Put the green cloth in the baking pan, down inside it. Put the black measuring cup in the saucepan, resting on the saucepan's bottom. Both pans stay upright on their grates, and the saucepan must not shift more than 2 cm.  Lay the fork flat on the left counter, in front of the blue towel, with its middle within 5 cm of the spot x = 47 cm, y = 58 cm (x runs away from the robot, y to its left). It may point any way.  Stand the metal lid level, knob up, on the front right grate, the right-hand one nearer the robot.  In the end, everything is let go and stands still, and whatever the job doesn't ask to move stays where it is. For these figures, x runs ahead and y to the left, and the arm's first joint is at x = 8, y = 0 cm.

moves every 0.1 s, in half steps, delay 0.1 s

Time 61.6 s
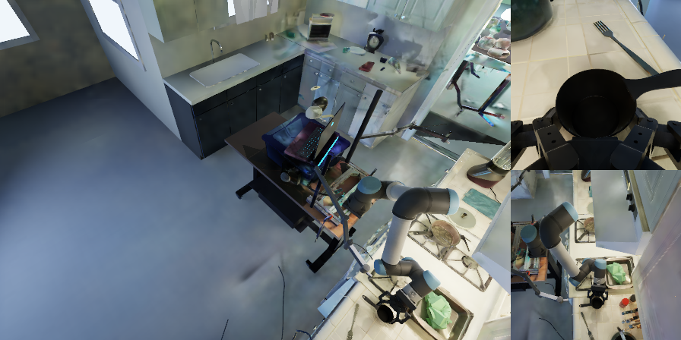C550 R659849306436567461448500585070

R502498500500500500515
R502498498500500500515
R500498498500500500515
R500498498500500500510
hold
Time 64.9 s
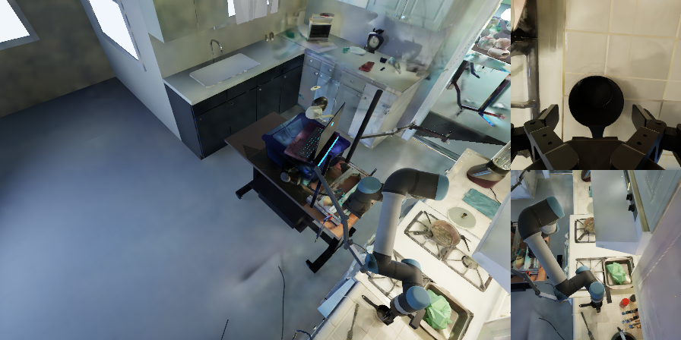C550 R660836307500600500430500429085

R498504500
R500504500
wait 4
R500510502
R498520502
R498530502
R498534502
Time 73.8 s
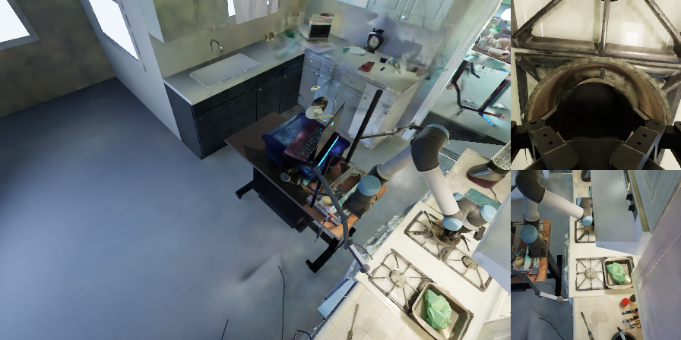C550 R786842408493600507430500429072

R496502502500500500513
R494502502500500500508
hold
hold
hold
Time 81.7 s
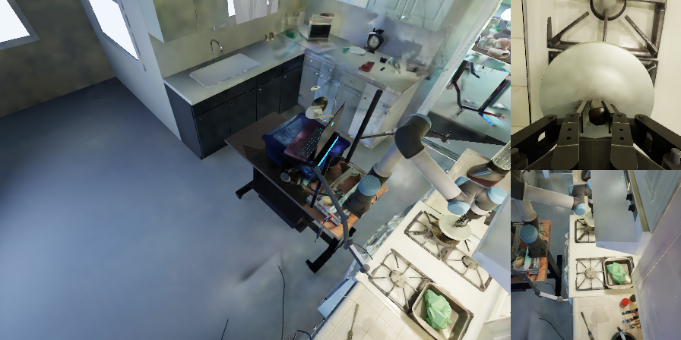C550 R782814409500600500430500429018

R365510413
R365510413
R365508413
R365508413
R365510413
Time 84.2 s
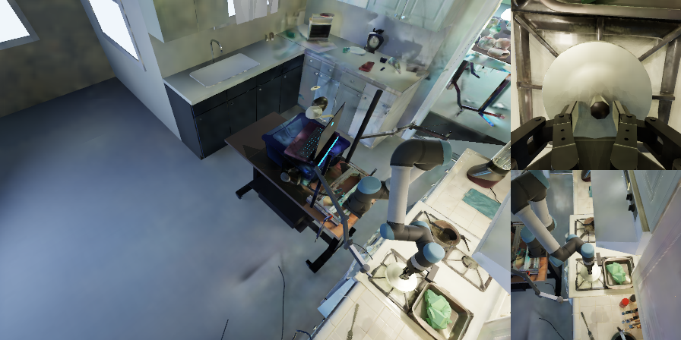C550 R698839353500600500430500429043

hold
hold
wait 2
R500488500500504500500
R500476500500508500500
R502448494500518500500
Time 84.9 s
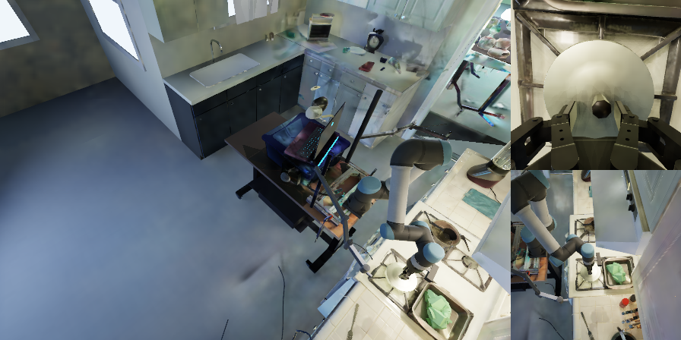C550 R698838353500600500429500429045

R505426488500524500500
R522418461498534500494
R537424440498540500494
R555450413498542500488
R561470401500538500493
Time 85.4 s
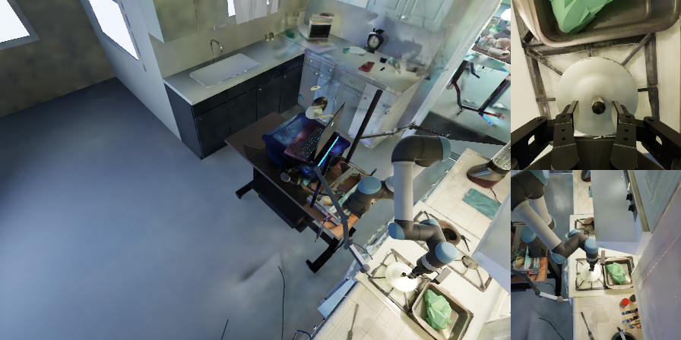C550 R702824346500600500415500448039

R568488394500536500487
R570488394500536500493
R570490396500536500488
R568492394500534500494
R557512411500530500490
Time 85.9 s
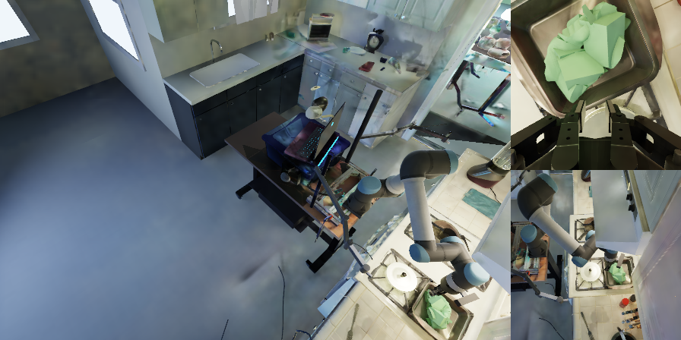C550 R717820322500600500403500474022

R548530427500526500495
R528546461500516500500
R513546481500506500500
R502544498
R502542498
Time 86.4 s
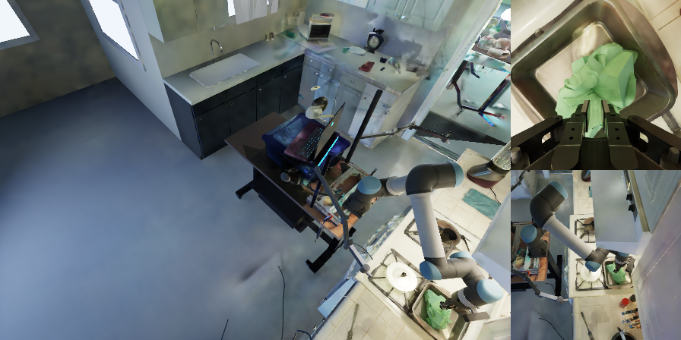C550 R725827311500600500401500488015

R502542500
R502544500
R502540500
R502536500
R502522502
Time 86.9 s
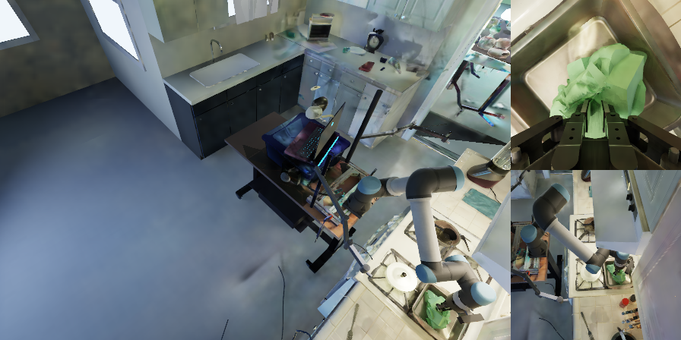C550 R725836310500600500401500488015

R502512502
R502506502
R502504502
R502504502
R502504502
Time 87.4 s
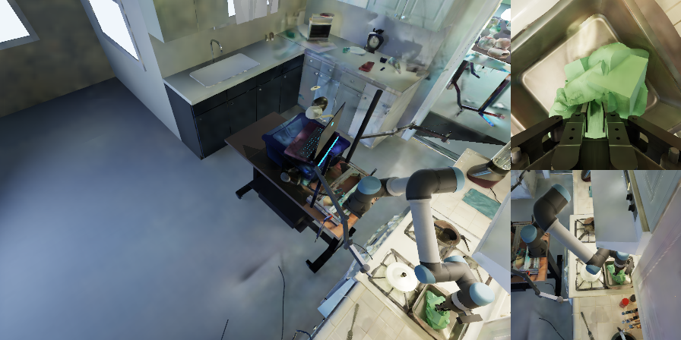C550 R725837311500600500401500488015

R502504502
R502504502
R502492502500502500500
R502480502500504500500
R490450501500510500500
R480428497500514500500
R436432491500518500500
R403454485500520500500
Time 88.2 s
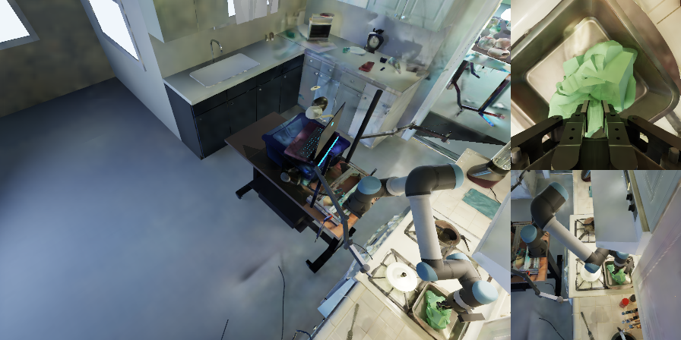C550 R722829311500600500400500495015

R371484483500522500506
R365500485498520500506
R359510484498520500507
R359510484498520500500
R359512484500520500500
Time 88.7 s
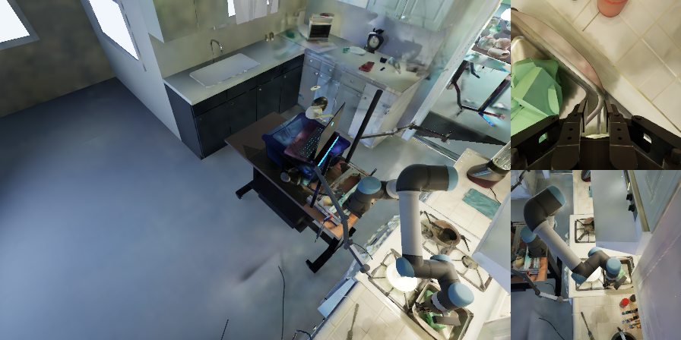C550 R693827307500600500401500511021

R359516486500518500500
R359516484500518500500
R359516482500518500500
R359516482500518500505
R359518482500514500505
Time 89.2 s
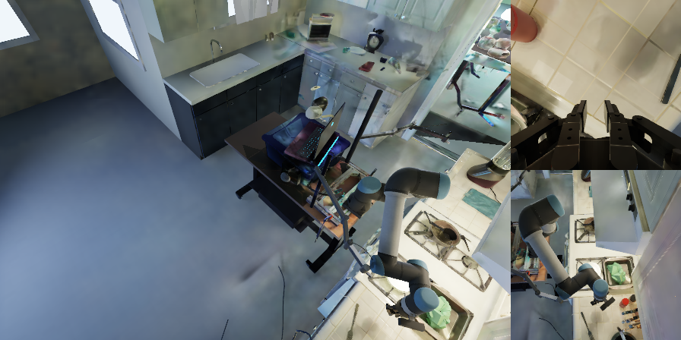C550 R661831304500600500404500526022

R359522482500514500506
R361528482500516500500
R379540485500520500500
R397548486500522500500
R432560490500520500500
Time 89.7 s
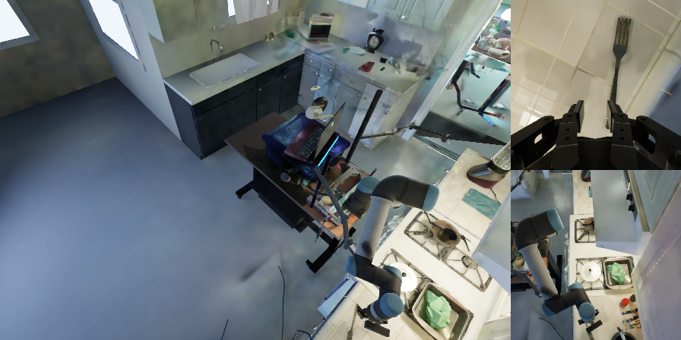C550 R631837301500600500408500539028

R456566494500516500500
R480554497500508500500
R488540497
R496520500
R498512500
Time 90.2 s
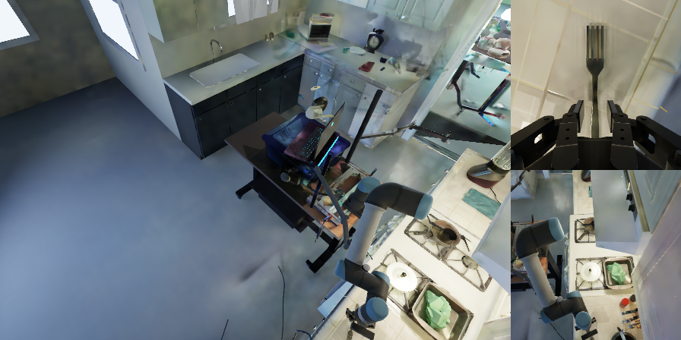C550 R623848300500600500412500547028

R500506500
R500504500
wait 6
R498502500
R498504500
R500506500
R500506500
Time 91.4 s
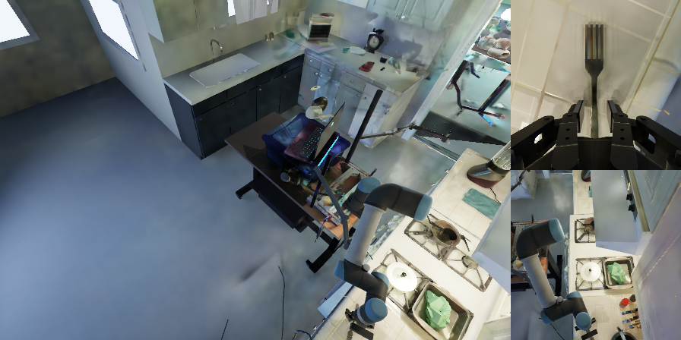C550 R623850300500600500412500547028

R500506500
R502506500
R502506500
R502506502
R502508502
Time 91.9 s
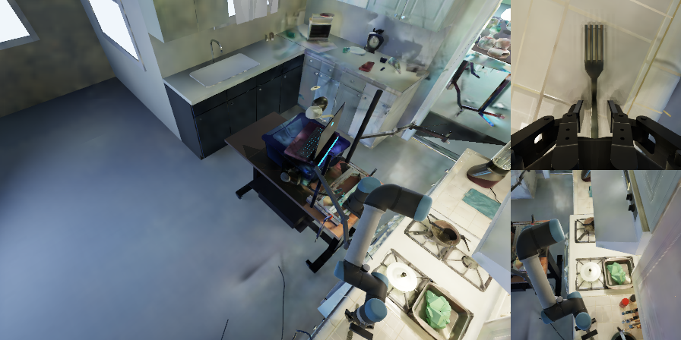C550 R623851300500600500412500547028

R502508502
R502508500
R502506502
R502508502
R502506502
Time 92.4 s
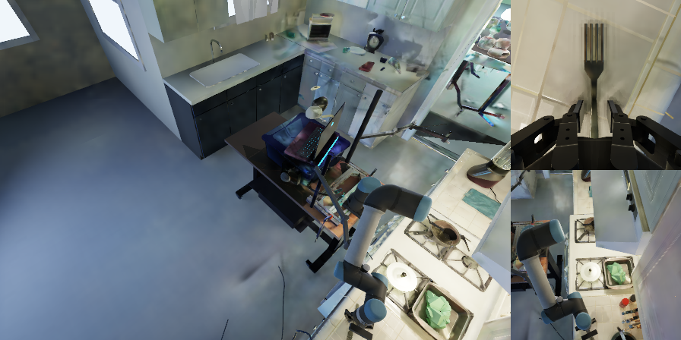C550 R623852300500600500412500547028

R502508500
R500500500
hold
hold
hold
R500498500
